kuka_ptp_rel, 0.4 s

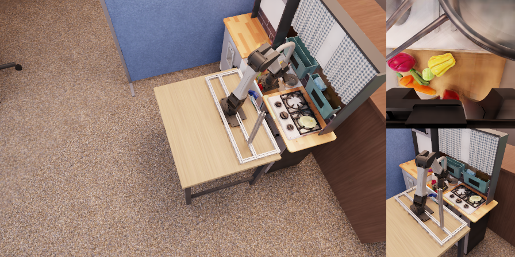R joints 19 110 50 -17 -13 19, 265 150 84, 14 29 -95, 5 -96 -29, 59. Camera -442 -696 1454, 13 44 -89, 96 -29 0

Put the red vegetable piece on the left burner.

PTP_REL {A1 0.36, A2 -0.11, A3 -0.35, A4 0.44, A5 0.24, A6 0.32}
GRIP(38.7)
